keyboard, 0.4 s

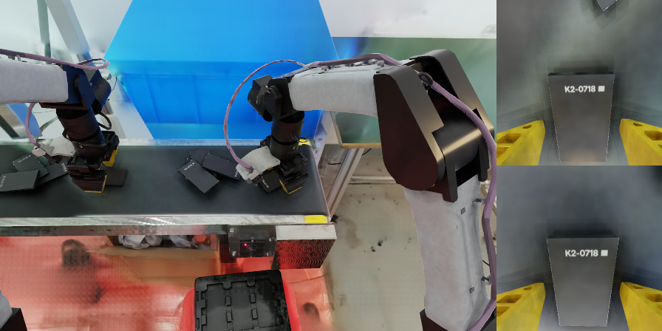R 85 564 422, 0 100 -1, -52 1 85, 63. L -310 560 417, -5 100 -2, 2 2 100, 63. Camera 577, 2 78 62, 100 -3 0

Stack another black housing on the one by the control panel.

R> a1 r23 w1 e1 L> a1 r23 w2
